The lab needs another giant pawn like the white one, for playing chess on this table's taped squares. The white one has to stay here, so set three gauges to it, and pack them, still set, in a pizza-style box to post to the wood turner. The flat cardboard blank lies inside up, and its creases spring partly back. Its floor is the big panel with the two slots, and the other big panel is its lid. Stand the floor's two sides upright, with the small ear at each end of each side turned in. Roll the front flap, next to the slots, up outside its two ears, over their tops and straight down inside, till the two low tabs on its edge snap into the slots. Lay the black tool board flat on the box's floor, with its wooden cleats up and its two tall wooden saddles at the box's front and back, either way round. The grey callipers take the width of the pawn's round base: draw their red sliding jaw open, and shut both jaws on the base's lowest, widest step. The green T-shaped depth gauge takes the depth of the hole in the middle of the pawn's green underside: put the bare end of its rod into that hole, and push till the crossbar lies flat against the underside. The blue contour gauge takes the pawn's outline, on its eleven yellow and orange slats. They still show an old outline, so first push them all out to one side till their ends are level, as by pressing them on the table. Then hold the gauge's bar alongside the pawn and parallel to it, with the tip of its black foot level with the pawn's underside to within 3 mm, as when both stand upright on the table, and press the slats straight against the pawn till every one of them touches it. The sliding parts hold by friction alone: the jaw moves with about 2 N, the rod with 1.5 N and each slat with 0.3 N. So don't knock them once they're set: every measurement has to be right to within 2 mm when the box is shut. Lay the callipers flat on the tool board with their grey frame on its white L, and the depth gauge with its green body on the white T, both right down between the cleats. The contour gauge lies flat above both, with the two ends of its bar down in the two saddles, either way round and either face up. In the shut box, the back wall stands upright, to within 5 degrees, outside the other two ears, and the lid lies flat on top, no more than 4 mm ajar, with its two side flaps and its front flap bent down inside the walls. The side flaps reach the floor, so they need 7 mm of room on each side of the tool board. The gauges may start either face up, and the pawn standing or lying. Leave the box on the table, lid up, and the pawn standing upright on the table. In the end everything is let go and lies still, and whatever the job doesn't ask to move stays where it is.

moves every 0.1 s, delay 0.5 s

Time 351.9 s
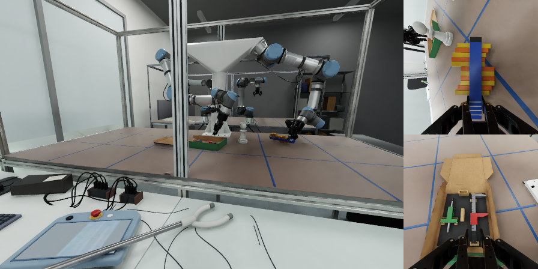C511 R524564571464592515541501591030 L666577571440571462558570541031

L503504502
L503504502
L503504502
L503503502
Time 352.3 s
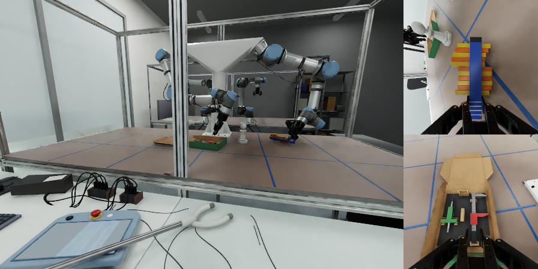C511 R524564571464592515541501591030 L667578572440571462558570541031

L503503502
L503503502
L503504502
L503504502
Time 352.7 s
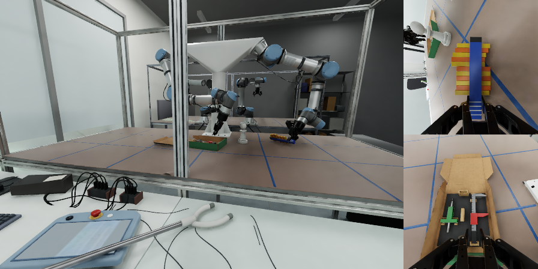C511 R524564571464592515541501591030 L668579573440571463558570541031

L503503502
L502502502
L501502501
hold
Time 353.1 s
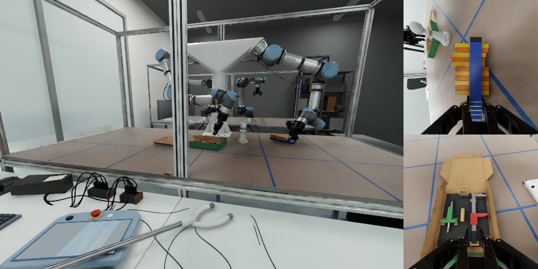C511 R524564571464592515541501591030 L668580573440571462558570541031

hold
hold
L501501501
L502502501
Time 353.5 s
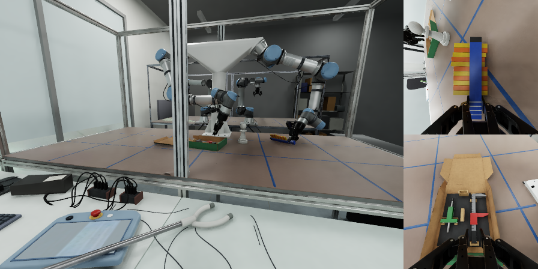C511 R524564571464592515541501591030 L669580573440571462558571541031

L502501501
L502502501
L502502501
L502502501
L500500500
hold
L500499500
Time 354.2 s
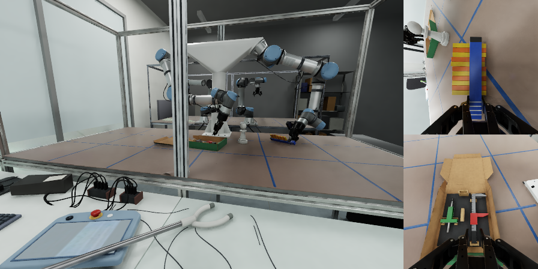C511 R524564571464592515541501591030 L669581574440571463558570541031

L500498500
L500497500
L501496500
L501496499
